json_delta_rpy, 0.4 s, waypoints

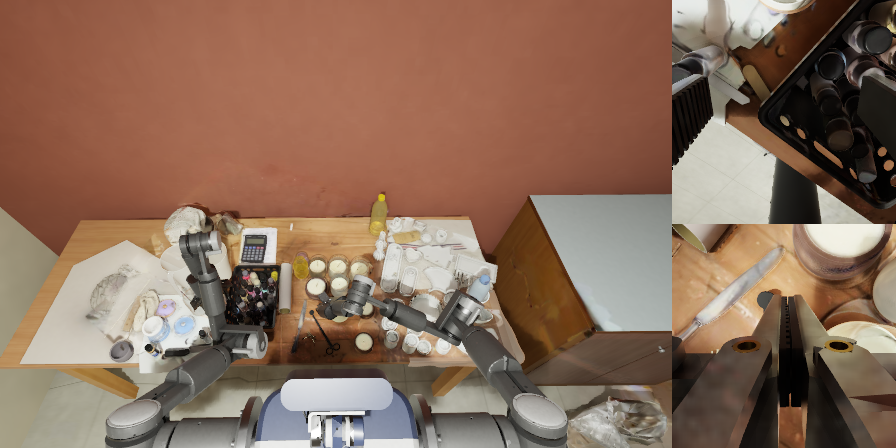R 462 49 117, 42 30 -86, 60 -80 1, 1. L 450 410 172, -7 0 -100, 65 -76 -5, 74. Camera -68 1 1277, 62 -1 -79, -2 -100 0

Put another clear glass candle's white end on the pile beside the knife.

{"right": {"position": {"x": -61.9, "y": 39.5, "z": -60.7}, "rotation": {"roll": 2.5, "pitch": -2.4, "yaw": 3.1}, "grip": 0.00}, "left": {"position": {"x": 1.8, "y": 1.1, "z": 0.8}, "rotation": {"roll": 0.1, "pitch": -0.1, "yaw": 0.1}}}
